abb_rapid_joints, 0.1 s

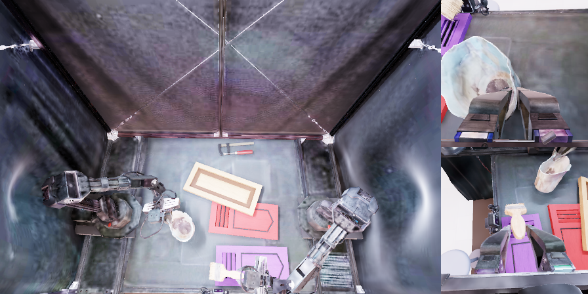R joints 50 4 21 -59 50 88, -243 -77 184, 11 75 -65, 99 -11 4, 27. L joints 25 -13 55 -47 60 135, -37 221 100, -60 -22 -77, -16 98 -15, 5. Camera -217 4 1241, 43 0 -90, 1 -100 1
T_ROB_R: MoveAbsJ [50.0,3.5,21.3,-58.6,50.1,88.4], vmax, fine, tool0;
T_ROB_R: g_MoveTo 26.8;
T_ROB_L: MoveAbsJ [25.2,-12.9,54.6,-46.5,60.3,135.1], vmax, fine, tool0;
T_ROB_L: g_MoveTo 5.4;

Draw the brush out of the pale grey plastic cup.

T_ROB_R: MoveAbsJ [51.3,3.7,23.9,-60.5,48.1,90.7], vmax, fine, tool0;
T_ROB_R: g_MoveTo 15.8;
T_ROB_L: g_MoveTo 2.7;
